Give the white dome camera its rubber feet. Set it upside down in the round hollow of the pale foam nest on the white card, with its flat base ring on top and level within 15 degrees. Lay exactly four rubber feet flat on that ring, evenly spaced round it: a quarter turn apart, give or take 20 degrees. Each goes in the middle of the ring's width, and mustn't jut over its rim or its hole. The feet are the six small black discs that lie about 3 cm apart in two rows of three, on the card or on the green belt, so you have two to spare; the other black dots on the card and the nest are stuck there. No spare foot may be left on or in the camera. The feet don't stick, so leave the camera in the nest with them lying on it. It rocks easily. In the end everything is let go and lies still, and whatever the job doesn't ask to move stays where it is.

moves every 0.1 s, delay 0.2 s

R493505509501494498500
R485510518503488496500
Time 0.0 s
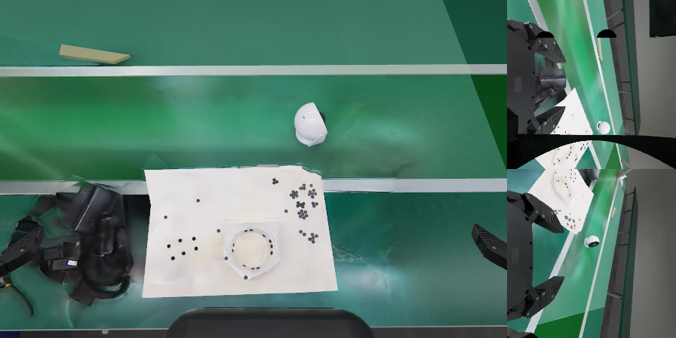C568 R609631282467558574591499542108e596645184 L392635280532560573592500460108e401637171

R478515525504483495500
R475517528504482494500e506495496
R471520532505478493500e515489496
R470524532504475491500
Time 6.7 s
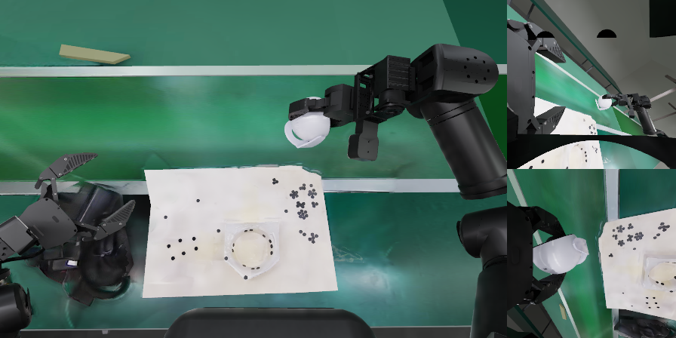C568 R532656344457586529410456500092e602615265 L439633301563529572548559435108e406646179

R482475464497505526490 L548495498517523499500
R483475463497505526490 L547495496517523499500
R483476462497504526490 L547495496518523499500
R483477463496504526490e508520454 L547494496518523499500
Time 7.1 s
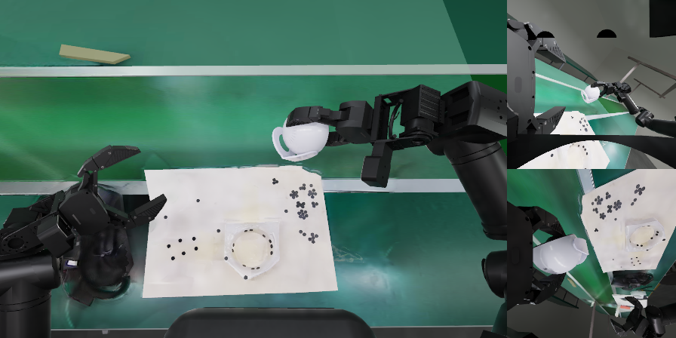C568 R524645330430565528434425508092e613622250 L459631301584513553526577441108e404650193

R482477462496504526490e502522453 L547494496517523499500
R482476464497504526490 L543495496516521499500
R483477464496503525490 L540495496515520499500
R486480470497503521490 L533495497512516500500
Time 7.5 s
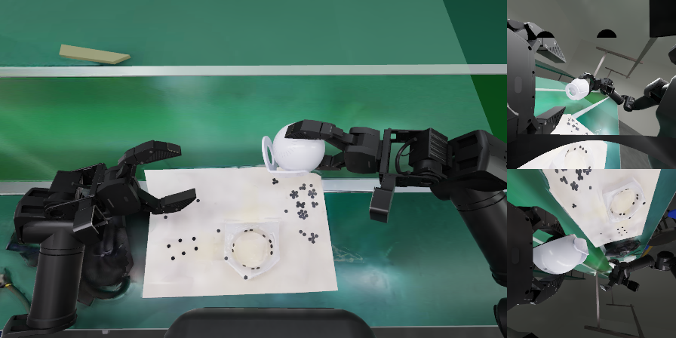C568 R517635316412537530467407516092e617629231 L477629300597502526509590457108e405653214

R488483475497503518490 L527495499510513500500
R492488483498502512490 L518496499507509499500
R495491489499501508490 L513497500505506499500
R498493495500501504490 L506499500502503500500
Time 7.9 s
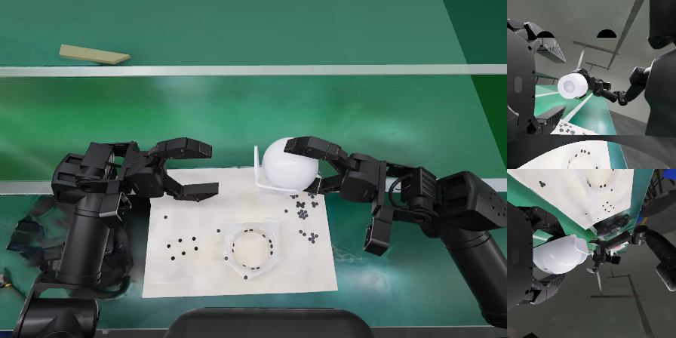C568 R511627304406513532494403522092e615636217 L490628299600500504501596471108e410653232

R500496498 L502499500
R500497500
R500497500
R500497500
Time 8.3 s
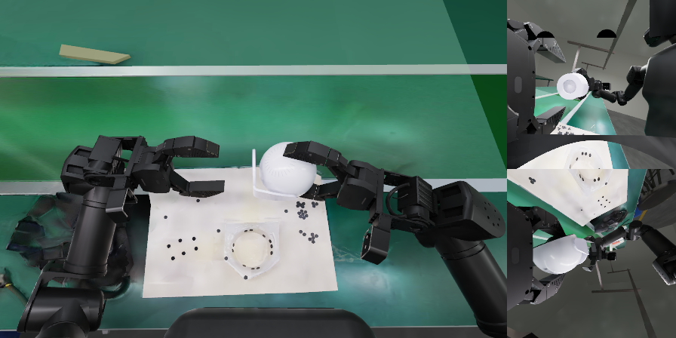C568 R511626302406509533499403523092e613638214 L492627299600500501501597474108e412653236

R500497500
R500497500
R500497500
R500498500
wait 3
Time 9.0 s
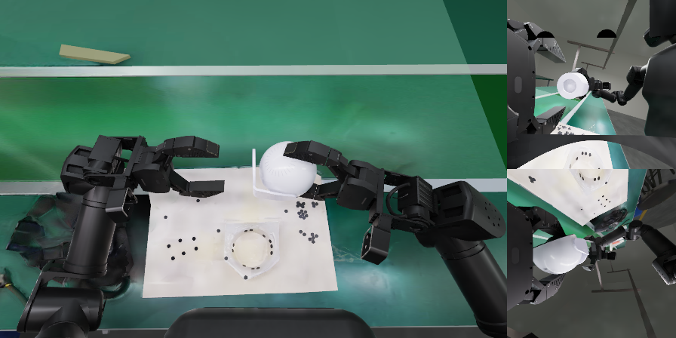C568 R511626302406508533499403523092e613638214 L492627299600500500500597474108e412653236

L509501500
L517503499
L524502498
L526501498500501499500
L524499498
L521498498
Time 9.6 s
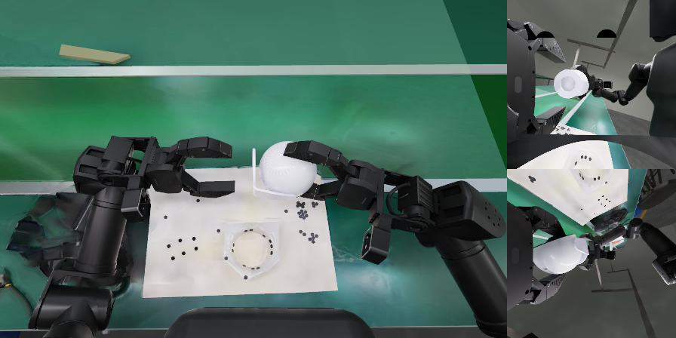C568 R511626302406508533499403523092e613638214 L499629299600500500500596474108e416655236

L515498499
L511498499
L505498499501500499464
L502498499501500499464e496498501
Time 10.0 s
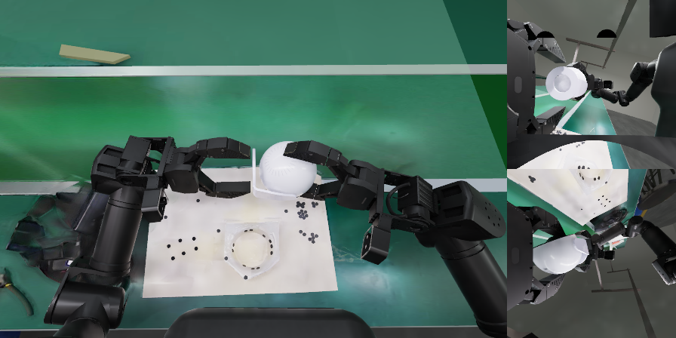C568 R511626302406508533499403523092e613638214 L506629299600500500500596474108e421656237

L501499500500500500469e494498501
L501500499500500500484
L501501499500500500486
L500501499500500500486
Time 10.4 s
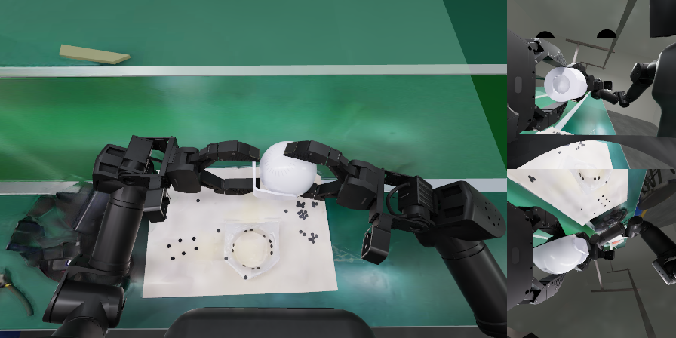C568 R511625302406508533500403523092e613638214 L507628299600499500501597474087e421656238

L500501499500500500486
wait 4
R501500500500500500517
R501500500500500500517
R501500500500500500515
R501501500500500500507 L499498501
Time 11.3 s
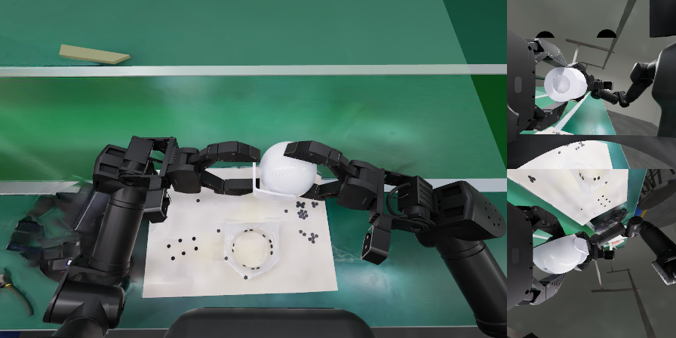C568 R511625302406508533500403523096e613638214 L507628298600499500501597474087e421656237

R509501496 L499497501
R518500493 L500497501
R527501491 L500497501
R532501490 L500498501e493497503
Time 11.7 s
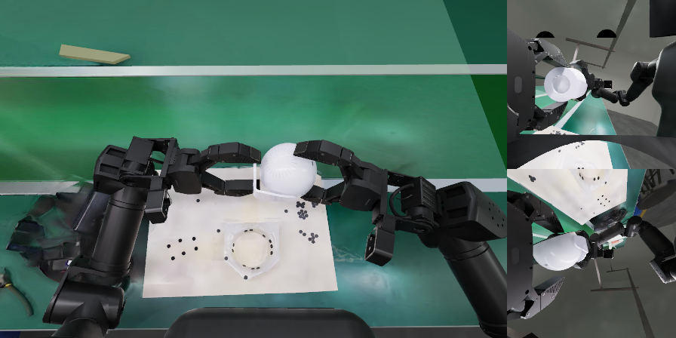C568 R512625301406507533500402522108e614637213 L507629298600500500500597474087e421656237

R538501492499500496500 L499502497502501505490e488494505
R543500494498499494500 L499508493504503511490
R547498499498499489500 L499508489505504513490
R549498504497498485500 L498509488505504514490
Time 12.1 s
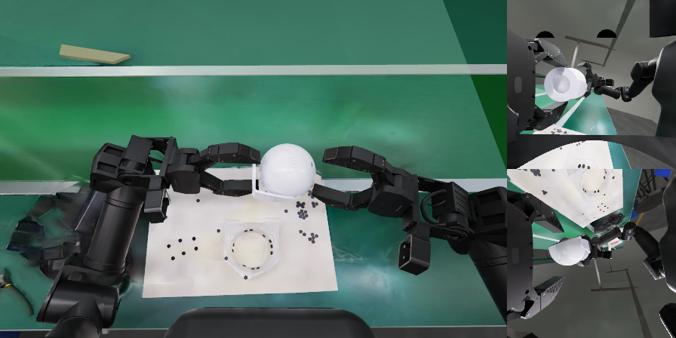C568 R526623298406509532498403522108e620629208 L507630298600504499495597475087e417655238

R550496509497497482500 L498512486506505517490
R551496514496497480500 L498514484507506520490
R543496514497497482500 L498514483507506521490
R536497512497497484500 L498514483507506521490
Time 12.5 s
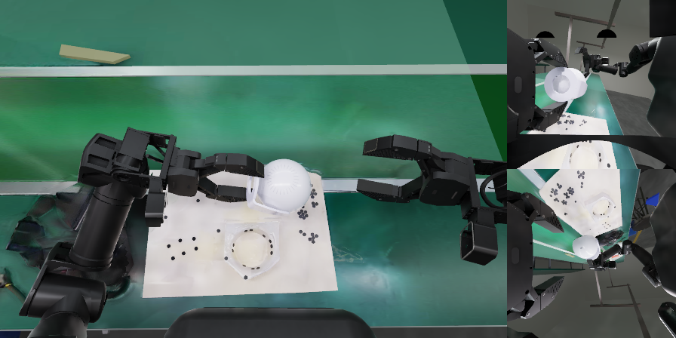C568 R545621300409530527476406525108e629613212 L506635293596528493471594482087e412651241

R526499508498498489500 L497514483508506521490
R518498507499499492500 L497514483508506521490
R509500503499500496500 L497514483507507521490
R503500501 L498514482507507521490e491476524
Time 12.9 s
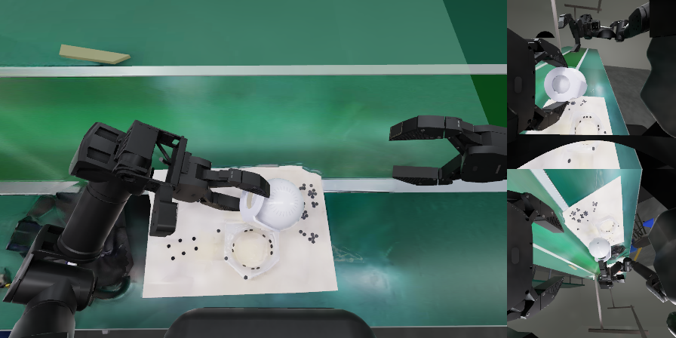C568 R558620304415548523458413526108e633597219 L504641286582557490442581493087e408645248

L497514483508506521490e492473526
L496515484508506521490
L497515483507507521490
L498514483507507521490e512479526
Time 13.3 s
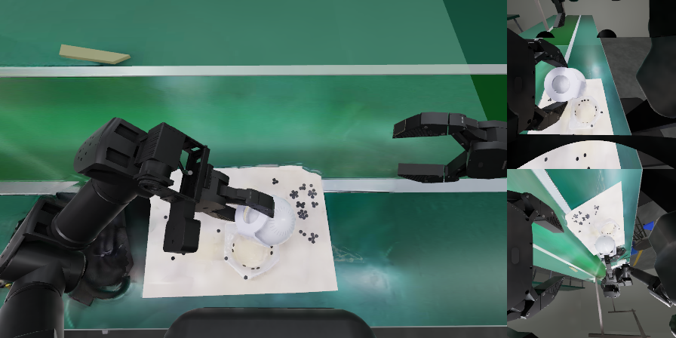C568 R559620305416550523456414526108e634595220 L503648279559580489420560504087e406637257

L497514483507506521490e510472529
L494516485508506522490
L496515485507506520490
L496513487507506518490e515457530
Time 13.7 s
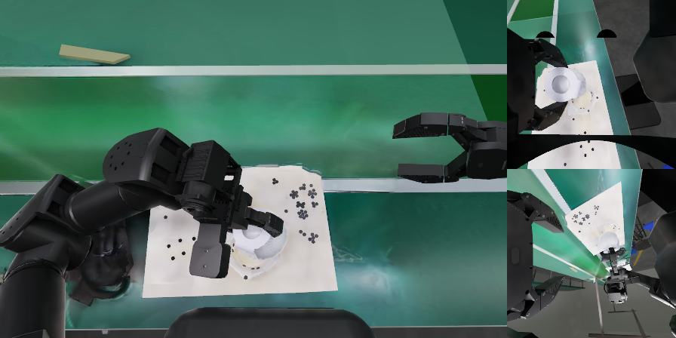C568 R559620305416550523456414527108e634595220 L502653273531595492406532515087e411628267

L495511491506505515490e514461524
L496509494505504512490
L497507496503502509490
L498505498502501506490e508478510
